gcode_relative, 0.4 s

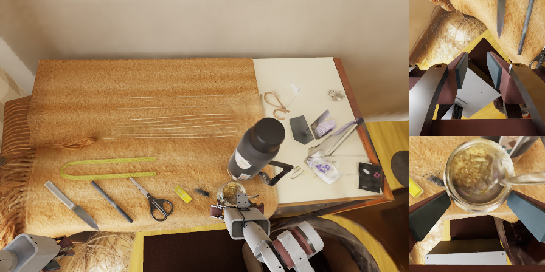R 553 -103 54, 44 -2 -90, -5 -100 0, 77. L 446 309 150, 0 0 -100, 70 -72 0, 29. Camera 448 50 779, 40 -11 -91, -8 -99 9

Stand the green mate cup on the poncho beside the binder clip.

T1 G91 G1 X-31.5 Y-5.0 Z36.9 A0.0 B-0.1 C0.2 S77.9
T2 G91 G1 X0.0 Y0.0 Z0.0 A0.0 B0.0 C0.0 S29.8
